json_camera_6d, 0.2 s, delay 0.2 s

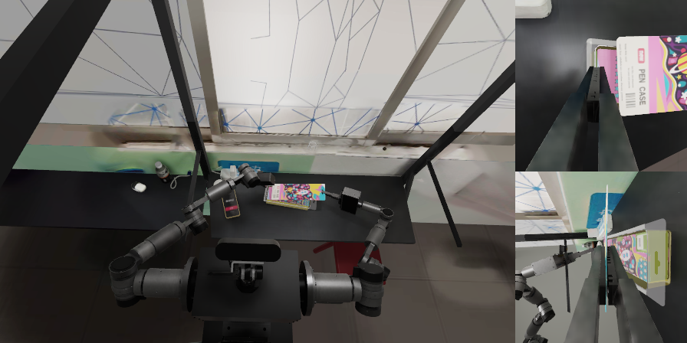R 343 110 1399, -86 -28 42, 18 60 78, 2. L 40 77 1431, 32 29 90, 94 -1 -33, 0. Camera 1361, 3 -52 -85
{"right": {"position": [0.343, 0.110, 1.399], "rotation": [0.467, -0.752, 0.464, 0.182, 0.596, 0.782], "gripper": 0.002}, "left": {"position": [0.040, 0.077, 1.431], "rotation": [0.084, -0.957, 0.279, 0.944, -0.014, -0.330], "gripper": 0.000}}

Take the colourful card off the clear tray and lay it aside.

{"right": {"position": [0.343, 0.107, 1.393], "rotation": [0.467, -0.749, 0.470, 0.167, 0.597, 0.785], "gripper": 0.000}, "left": {"position": [0.040, 0.077, 1.431], "rotation": [0.083, -0.957, 0.280, 0.944, -0.015, -0.330], "gripper": 0.000}}
